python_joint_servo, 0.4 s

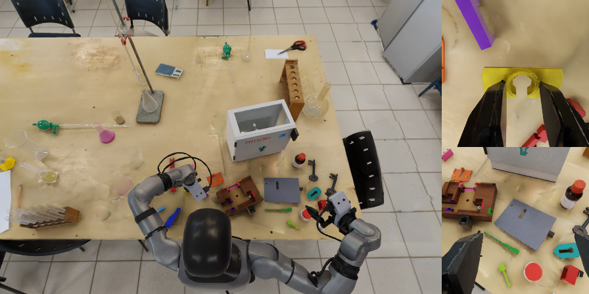R joints 41 -68 -83 -6 40 49 86, 168 -342 251, 68 42 -61, 51 -86 -2, 80. L joints -109 53 -119 -2 -14 -3 -56, 273 113 45, -4 1 -100, -59 81 3, 27. Camera -12 -25 1024, 44 1 -90, 0 -100 -1
right.servo_j([0.715, -1.192, -1.451, -0.108, 0.700, 0.861, 1.493])
right.gripper.move(0.080)
left.servo_j([-1.907, 0.929, -2.079, -0.028, -0.242, -0.060, -0.976])
left.gripper.move(0.027)

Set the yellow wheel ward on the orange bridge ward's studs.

left.servo_j([-1.865, 0.466, -1.953, 0.511, -0.270, -0.314, -1.085])
left.gripper.move(0.016)
